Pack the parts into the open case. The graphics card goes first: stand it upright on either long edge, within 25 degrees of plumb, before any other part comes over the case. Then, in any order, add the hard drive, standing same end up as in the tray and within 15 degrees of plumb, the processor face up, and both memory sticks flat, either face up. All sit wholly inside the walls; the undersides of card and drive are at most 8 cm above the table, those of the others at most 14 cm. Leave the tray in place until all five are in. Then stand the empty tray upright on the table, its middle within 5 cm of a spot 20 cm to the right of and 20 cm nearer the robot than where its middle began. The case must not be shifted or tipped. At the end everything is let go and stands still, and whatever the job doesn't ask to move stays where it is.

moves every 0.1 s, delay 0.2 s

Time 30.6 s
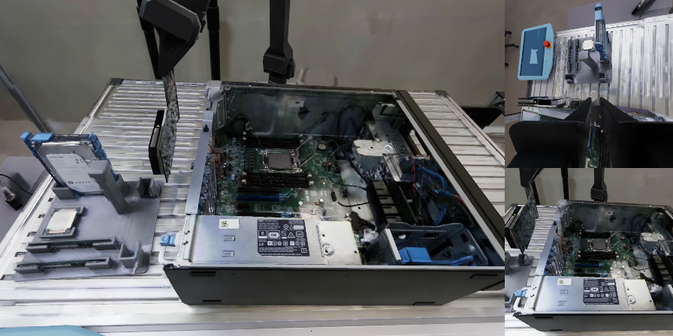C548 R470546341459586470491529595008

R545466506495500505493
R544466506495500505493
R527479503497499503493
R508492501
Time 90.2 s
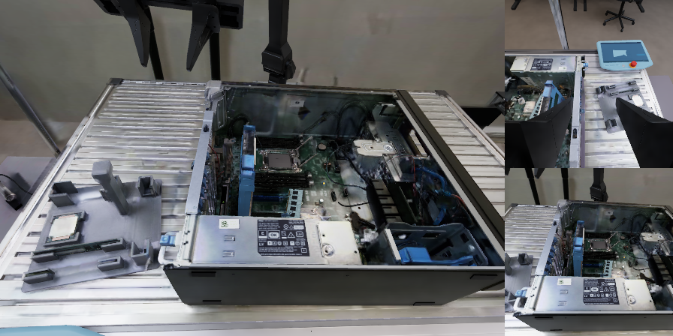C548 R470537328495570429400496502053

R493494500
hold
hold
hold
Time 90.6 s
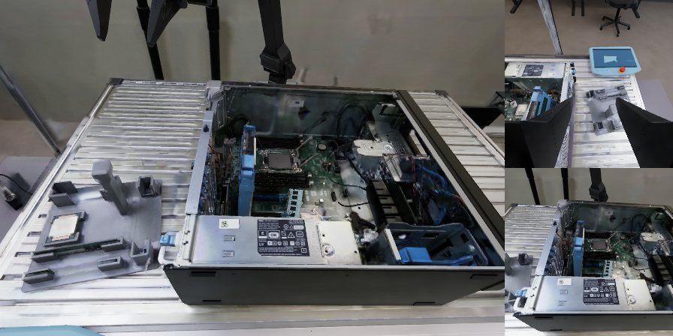C548 R462531327495569428400494502053

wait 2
R494515498503500500500
R480552495511499501500
R466599497520497501500
R462633507527495500500
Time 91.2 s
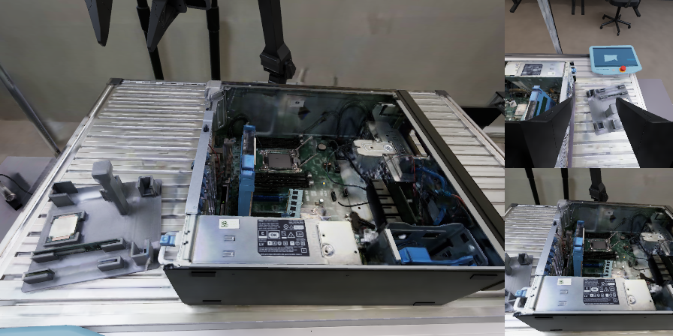C548 R461535327495571430400495502053

R471640520528493498500
R484620527524492497500
R494578523515494498500
R499532511506497499500
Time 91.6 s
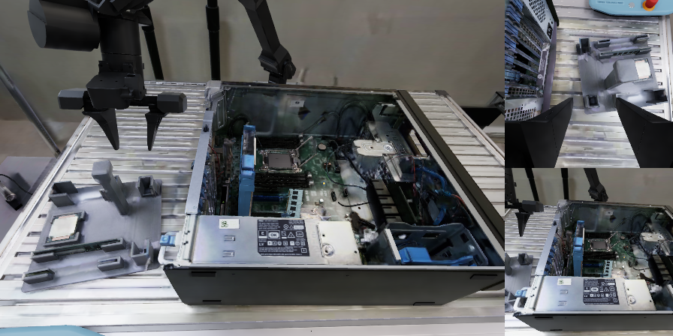C548 R449586332501591458400498492053

R499505502
R499498499
hold
hold
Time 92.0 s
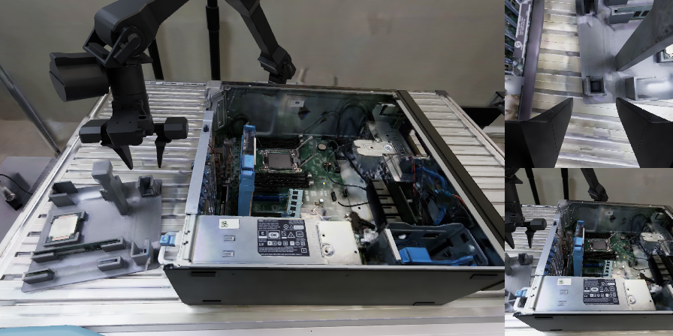C548 R449599337504594467401500487053

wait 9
R500503497
R500507495
R500508493
R500508494
R500506495
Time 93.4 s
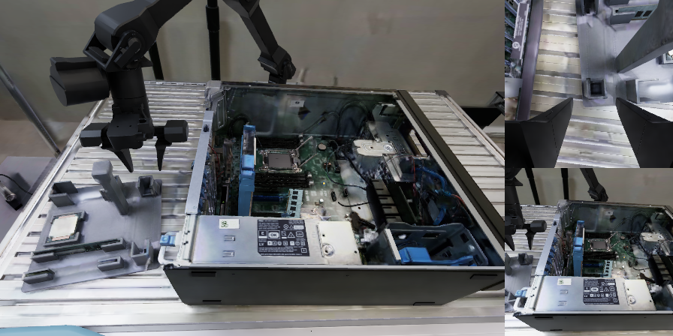C548 R449601336505594466401500487053

R500505496
R500505496
R500505497
R500505497
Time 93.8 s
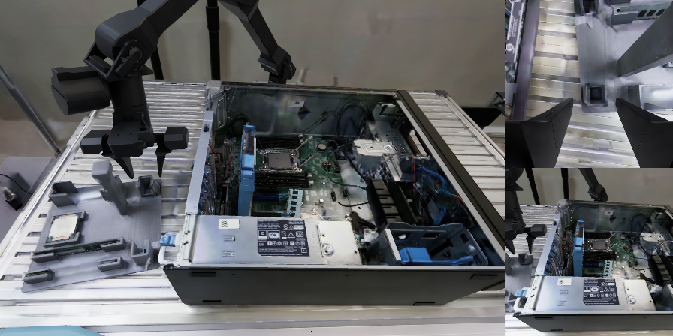C548 R449603334505594466401500487053

R500505498
R499504498
R499505498
R500503498
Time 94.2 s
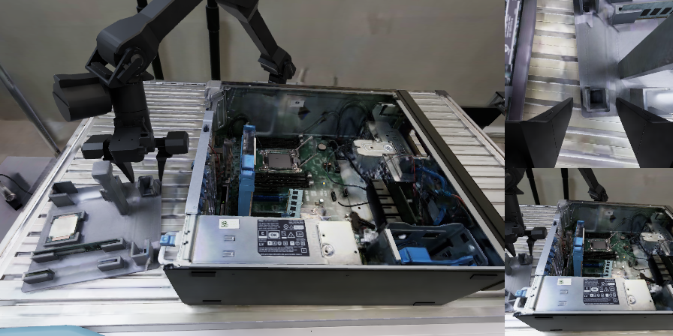C548 R449605333505594466401500487053

R500503499
R500503499
R500504498
R500505498
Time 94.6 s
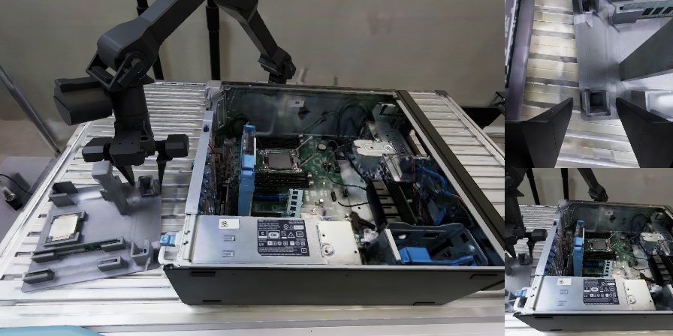C548 R449607332505594466401500487053

R500504498
R499504498
R500504498
R500503499
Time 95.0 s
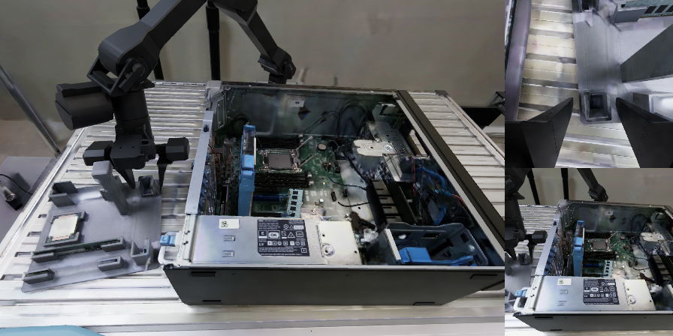C548 R449608331505594466401500487053

R500501500500499501495
R500501500500499501495
R500501500500500500493
R500500500500500500493
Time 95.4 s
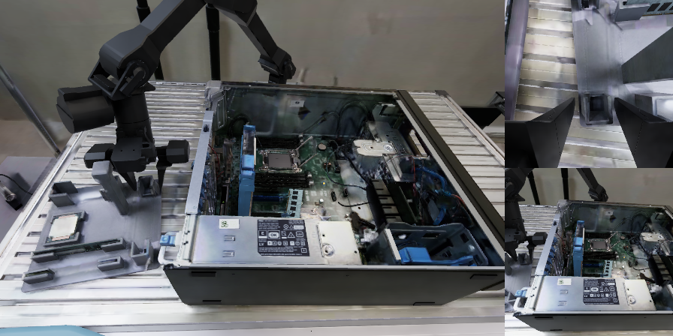C548 R449610331504594467401500487047

R500500500500500500495
R500500501500500500493
R500500500500500500493
R500500500500500500493
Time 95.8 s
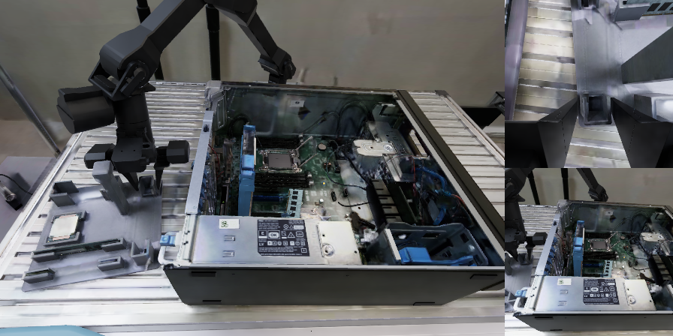C548 R449610331504594467401500487036

R500499500500500500493
R500500500500500500495
R500500499500500500493
R500500500500500500495
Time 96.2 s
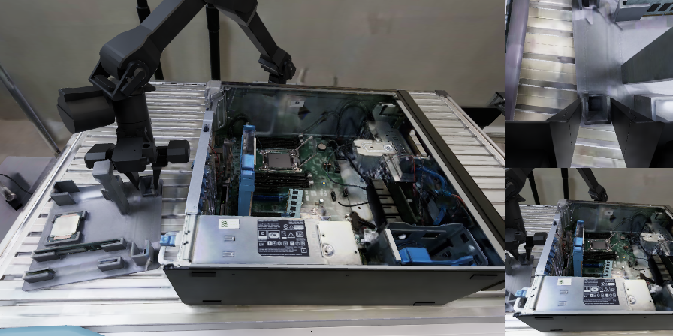C548 R449610331504594467401500487029

R499500500500500500495
R500500500500500500507
hold
hold
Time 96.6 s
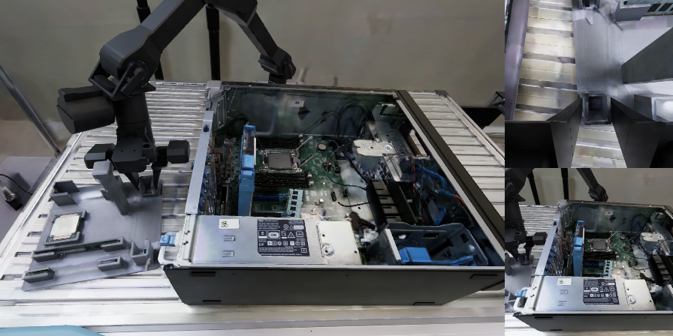C548 R449610331504594467401500487029

hold
R501501502500500500490
R502500503
R502500504500501500490
R501500504500501500474
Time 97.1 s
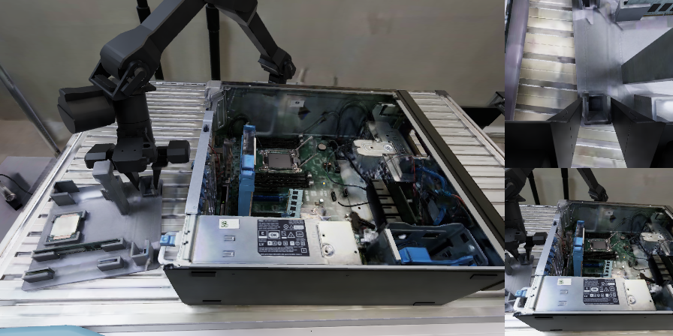C548 R450610331504594466401500487028

R501500504500501500474
R501500504500501500474
R501500505
R501500504
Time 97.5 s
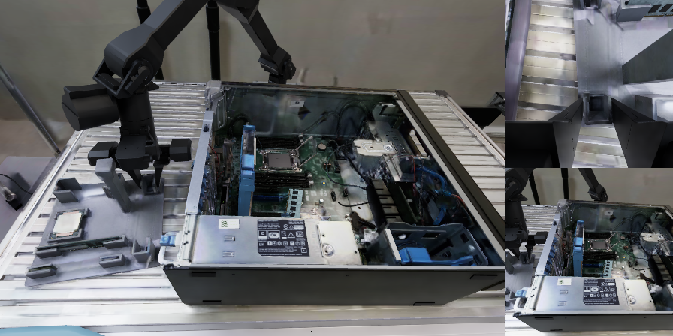C548 R450610332504594466401500487027

R501500502
hold
hold
hold
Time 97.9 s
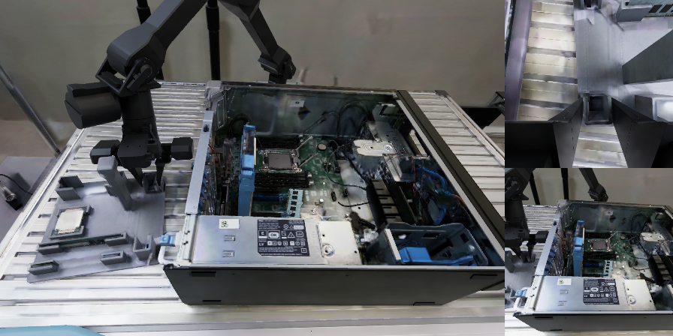C548 R451610334504594466401499488027

R499500501500502500490
R499500501500503500490
R499500500500503500490
R500500500500503500490
hold
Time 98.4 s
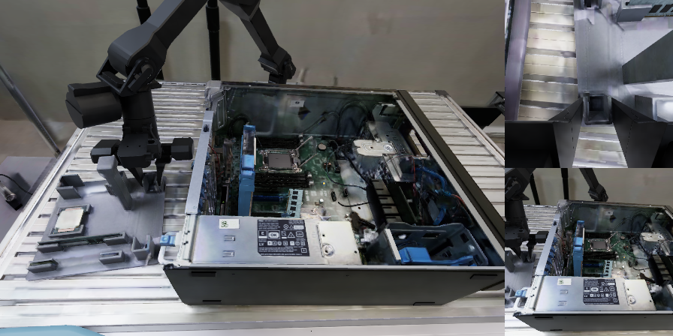C548 R451610334503594466401500490027

R500500500500503500490
hold
hold
hold
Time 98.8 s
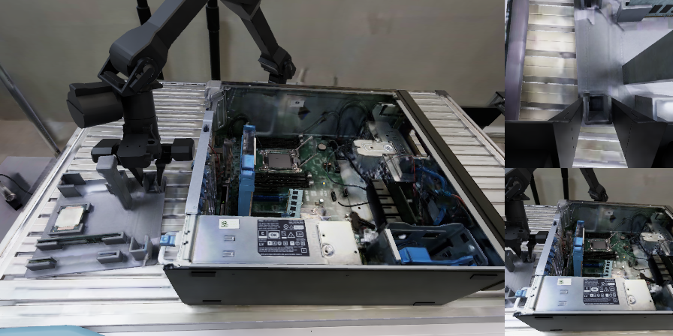C548 R451610334502594466400500492027

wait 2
R500500500500500500526
R500500500500500500526
R500500500500500500525
hold
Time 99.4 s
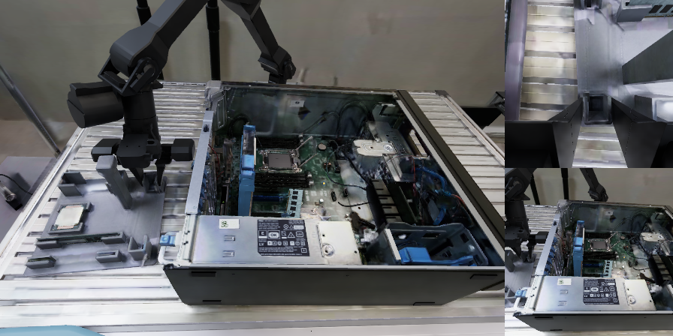C548 R451610334502594466400500493037

hold
hold
hold
hold
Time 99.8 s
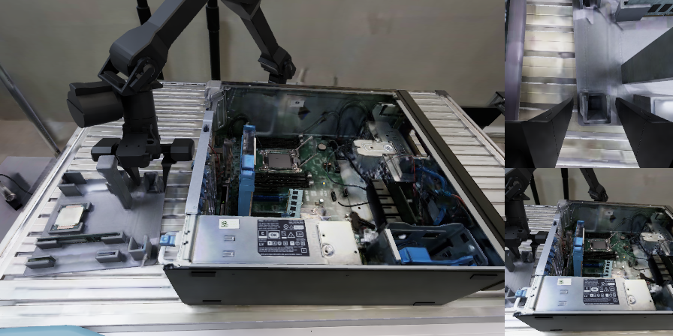C548 R451610334502594466400499494052

R500487505
R500473510
R499456512500500500505
R500448511500500500505
R494450503496506500507
R487456496492511500500
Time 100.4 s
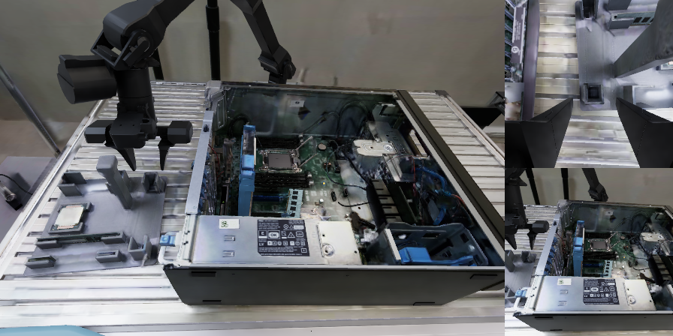C548 R450600337502594466400500494053

R482468490489515501500
R480476487489517501500
R479482486489518500500
R479481485489518500500
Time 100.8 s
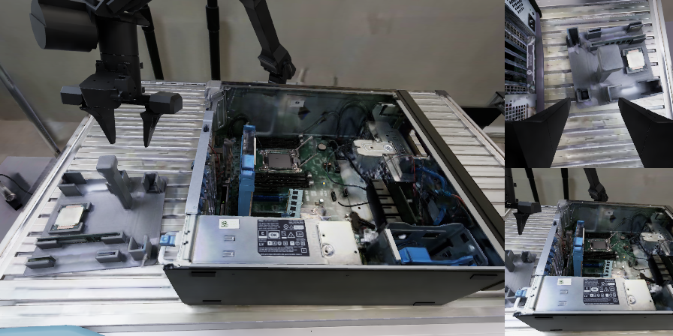C548 R445582335494590457401499510059

R479481486488517501500
R480480486488517501500
R480481486489517501500
R479481486489517501500
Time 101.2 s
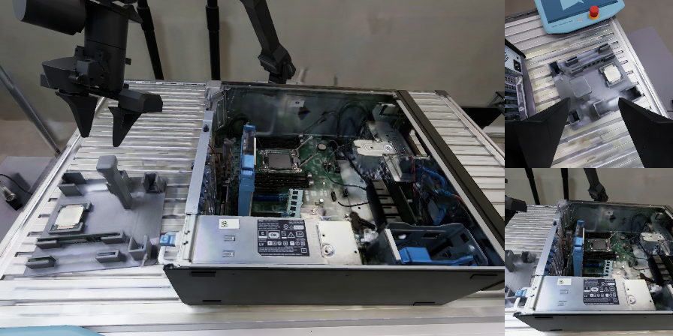C548 R436575330481583447406501535059

R479481486488517501505
R480482486488517500505
R480481486489518500500
R479481487489518500500
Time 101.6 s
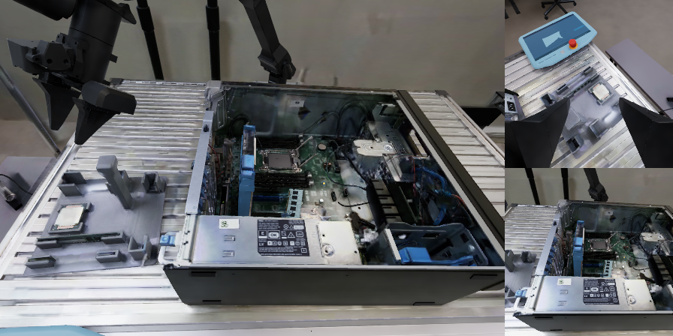C548 R428567325466573441417506556062

R479481487489517501500
R479481487488517501500
R480481487488517501500
R480482487489517500500
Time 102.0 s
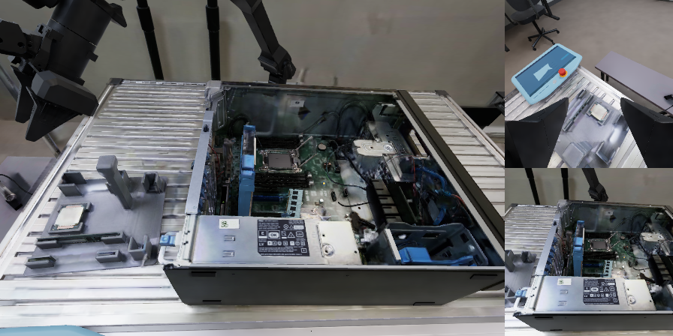C548 R419560320450564442433515573064

R488489492494510500500
R496497497498503500500
hold
hold
